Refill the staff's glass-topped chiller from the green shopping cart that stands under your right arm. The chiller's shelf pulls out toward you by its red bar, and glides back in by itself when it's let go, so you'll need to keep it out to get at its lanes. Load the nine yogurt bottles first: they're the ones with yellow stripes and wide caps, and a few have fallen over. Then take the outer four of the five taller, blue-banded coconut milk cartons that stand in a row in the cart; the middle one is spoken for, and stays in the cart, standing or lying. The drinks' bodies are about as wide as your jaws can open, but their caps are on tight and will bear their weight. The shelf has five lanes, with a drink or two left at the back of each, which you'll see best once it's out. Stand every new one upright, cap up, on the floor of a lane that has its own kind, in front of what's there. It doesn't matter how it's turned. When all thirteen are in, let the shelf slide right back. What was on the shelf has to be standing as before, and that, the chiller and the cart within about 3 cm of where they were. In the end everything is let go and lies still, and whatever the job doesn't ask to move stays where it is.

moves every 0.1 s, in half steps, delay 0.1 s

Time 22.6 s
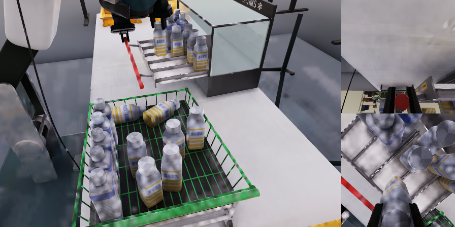C539 R483576483510598519588501452036e473525407 L439610532514582444597500525015e368548582

R520500533
R505498513
R500500502
hold
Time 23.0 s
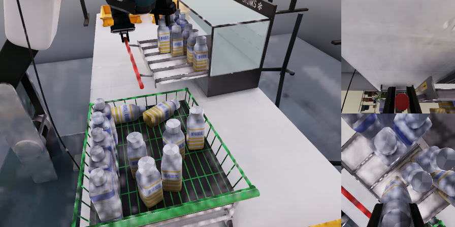C539 R487576489510598519588500452036e475525414 L439610532514582444597500525015e368548582

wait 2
R502518502
R505538503
R502542500
R500536500
R500522502
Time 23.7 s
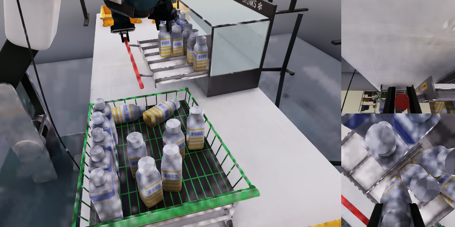C539 R487582490510598519588500453036e474527414 L439610532514582444597500525015e368548582

R500514500
R500504500500502500514
R498502500500502500507
R500500500500500500506
